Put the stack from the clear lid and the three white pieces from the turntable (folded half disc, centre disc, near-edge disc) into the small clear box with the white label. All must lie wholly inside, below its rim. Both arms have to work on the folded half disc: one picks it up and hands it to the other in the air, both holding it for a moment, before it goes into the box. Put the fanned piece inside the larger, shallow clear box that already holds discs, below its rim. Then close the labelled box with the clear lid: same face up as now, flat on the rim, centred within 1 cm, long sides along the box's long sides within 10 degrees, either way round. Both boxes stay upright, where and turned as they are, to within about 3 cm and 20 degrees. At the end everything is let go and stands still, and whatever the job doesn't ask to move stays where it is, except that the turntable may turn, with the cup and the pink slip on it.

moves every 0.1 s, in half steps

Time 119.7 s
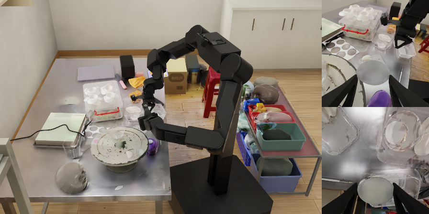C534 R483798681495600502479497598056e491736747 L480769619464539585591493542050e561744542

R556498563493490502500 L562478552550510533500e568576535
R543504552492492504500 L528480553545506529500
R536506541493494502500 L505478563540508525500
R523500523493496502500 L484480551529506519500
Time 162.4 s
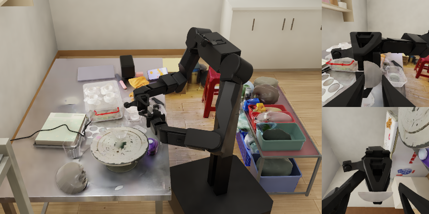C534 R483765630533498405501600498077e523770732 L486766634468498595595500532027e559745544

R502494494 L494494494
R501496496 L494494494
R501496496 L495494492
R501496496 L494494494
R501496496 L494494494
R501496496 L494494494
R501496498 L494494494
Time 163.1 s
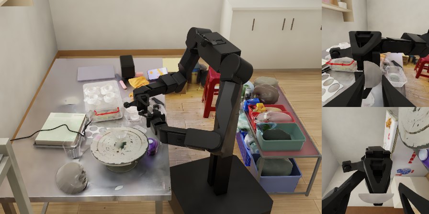C534 R482765630533499406501600499077e522770731 L486766634468498595595500532027e559745544

L494494494
L496496494
L498498495
L499498496
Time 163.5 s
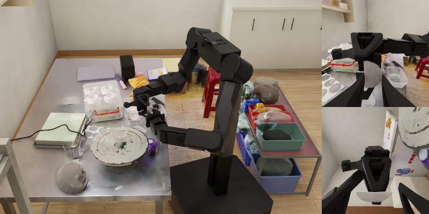C534 R482765630533499406500600499077e522770731 L485766633467498594594500533027e559745544

hold
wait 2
R502498501500500500495
R502498501500498500495
R502498501500498500492
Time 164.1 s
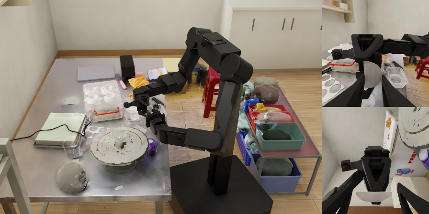C534 R483765630533499406500600499071e522770731 L485765633467498594594500533027e559745544

R499500502500500500492
R499500502500500500492
R501500503500500500492
R499500502500500500492
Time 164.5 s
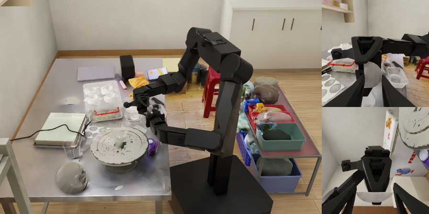C534 R482765630534499406500600499058e521770731 L485765633467498594594500533027e559745544

R501500503500500500492
R501502503500500500492
R501502503500500500492
R499502502500500500492
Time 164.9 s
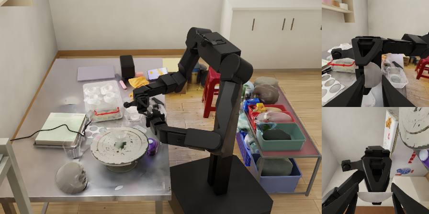C534 R482765630534499406500600499052e521770731 L485765633467498594594500533027e559745544

R501502503500500500495
R499502502500500500495
R499502502500500500506
hold
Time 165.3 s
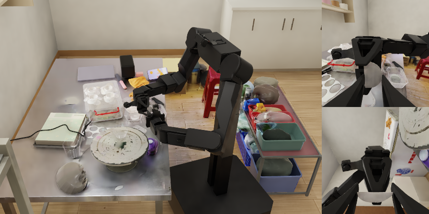C534 R482765630534499406500600499052e521770731 L485765633467498594594500533027e559745544

hold
hold
L500500500500500500516
L500502500500500500516
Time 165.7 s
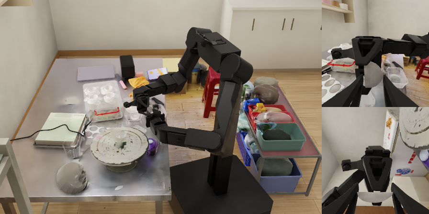C534 R483765630534499406500600499052e521770731 L485765633467497594594500533036e559745544

L500502500500500500511
hold
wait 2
R495502513 L501502498
R491502524 L502500494
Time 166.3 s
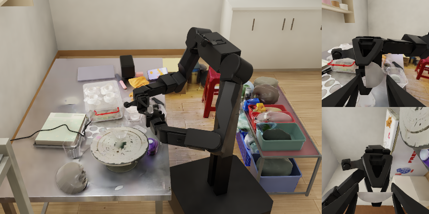C534 R483765630534499406500600499052e521770731 L485765633467497594594500533042e559745544

R489510554512502502500 L505502487
R487520583525506507500 L506502479
R500530606544506518500 L507504469
R515532605556504522500 L508506465
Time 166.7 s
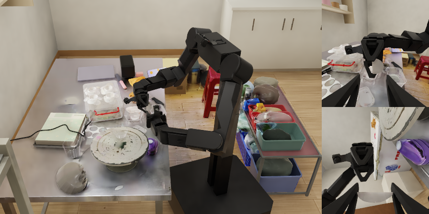C534 R481770642532517407497599517052e522765743 L486765632467496594595499533042e560745542

R528524599557500525500 L509506463
R535526593557498525500 L510506465
R538528588556498522500 L508506465
R538528588556498520500 L508508465
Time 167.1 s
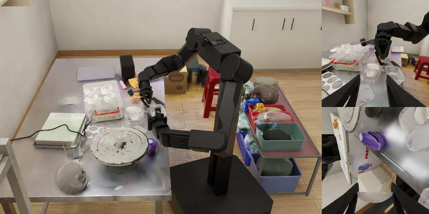C534 R484779664521563425483578561052e520751761 L488765626467496594594499533042e563743540

R538534584556498520500 L509508463
R535540579556498522500 L509508463
R537552569557498518500 L508510460494498500500
R533558561555496518500 L507510462
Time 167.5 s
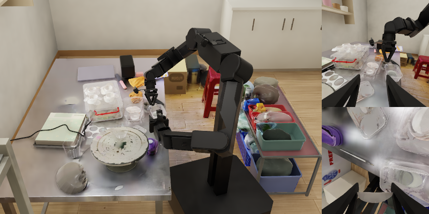C534 R488790681507591459477541588052e517742767 L491765621468496595595499532042e565741537

R525562549551496516500 L507510462
R522566550551498516500 L506510460
R522566540543498511500 L506510460
R520566526534498506500 L506510460
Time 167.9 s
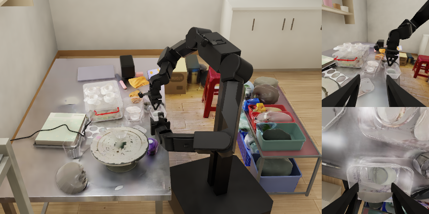C534 R491803691495600492474506596052e510741764 L492765616468496595595499532042e568739535

R508560513520500503500 L507510464
R507552498507500498500 L506510466
R504536501 L503510474
R509532503 L502510477
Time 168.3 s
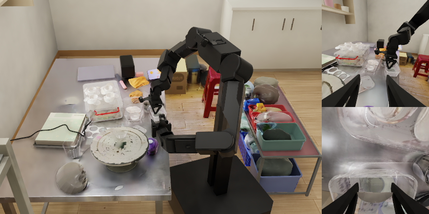C534 R491810692493600498474500597052e509744760 L494765612468496595595500532042e569737534

R510520502 L500508483
R507512498 L499508485
R505508498 L498508487e509504499
R506508496 L498508487
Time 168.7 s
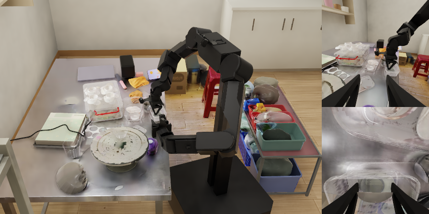C534 R491811693493600499474499597052e510744760 L494765611468496594595500533042e570737534

R506506496 L498508489
R506506496 L500508494
R505506498 L498508493
R505506498 L500508494
R505506498 L500508494
R505506498 L498508493
R505506498 L498508493
R505506498 L498508493
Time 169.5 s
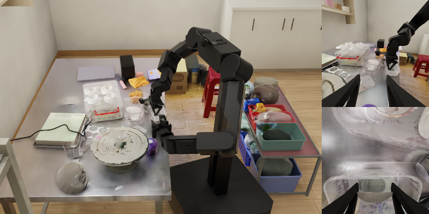C534 R492812692494600499474500597052e510745760 L494765611467496594594500533042e570738534

R503504499 L498508493
L498506493
L499504496
L499504496
L499504496
L499502496
L499502496
L499502496
L499502496
L499502496
L499502496
L499502496
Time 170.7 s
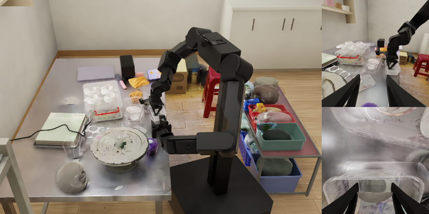C534 R492812692494600499475500597052e510745760 L494765611467497594594500533042e571738534

R502500501500500500525 L499502496
R500500500500500500525 L499502496
R500500500500498500516
hold
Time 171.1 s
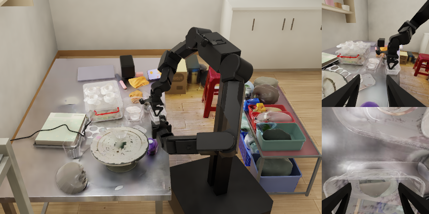C534 R492812692495600498474500597076e510745760 L494766610467497594594500533042e571738533

hold
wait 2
R499486502
R499474502
R491444495501500504500
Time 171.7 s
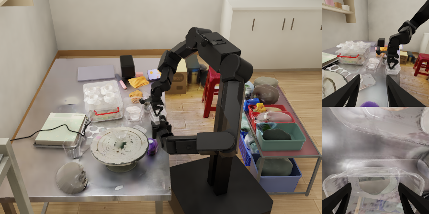C534 R493811692497600500476499597076e509745759 L494766610467497594594500533042e571738533

R485416484497500508500
R452420449496504518500
R425436424497512526500
R415466389493514525500
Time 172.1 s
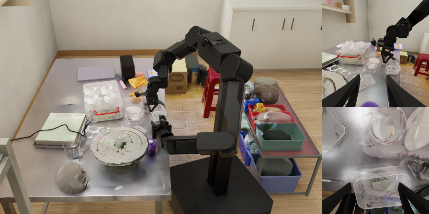C534 R482797682484599499485499599076e499743750 L494766610467497594594500533042e571738533

R416492380493514525500
R411514398500524519500
R409520404499530515500
R415526412498542499500
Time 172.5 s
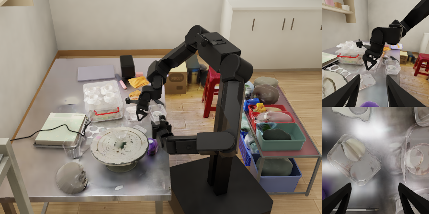C534 R467800661475597499503501600076e491749727 L494766610467497594594500533042e571738533

R425530426497554484500e483516381
R434526448497552478500
R445520465499546480500
R461516484500534487500
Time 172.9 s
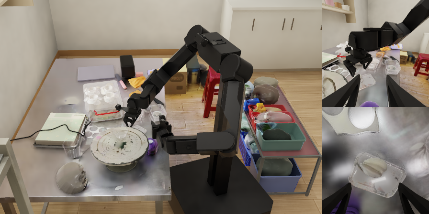C534 R457805650489599502534502594076e490753708 L494766610467497594594500533042e571738533

R478516490500524487500
R486506497500512494500
R485496499
R488490498
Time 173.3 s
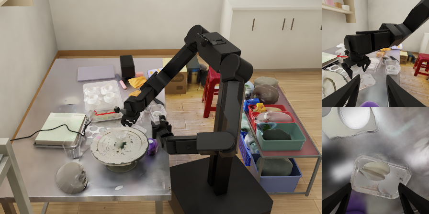C534 R456807649495600503541499591076e491754704 L494766610467497594594500533042e571738533

R489488496
R489490496
R488490498
R491490497
R491490497
R491490497
R491490497
R491490497
R491490497
R491490497
R492492497
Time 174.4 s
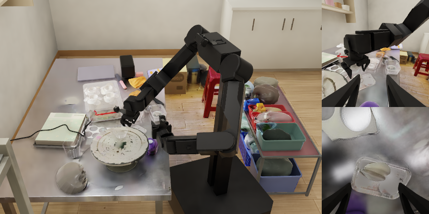C534 R455807649494600503541499591076e491754704 L494766610467497594594500533042e571738533

R494494498
R497496497
R499496497
hold
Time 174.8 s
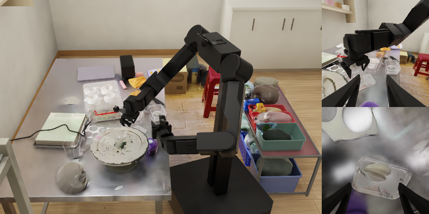C534 R455806649493600503541500591076e491753704 L494766610467497594594500533042e571738533

hold
hold
R498500499500504500505
R497502501500510500505
R505512504499518497500
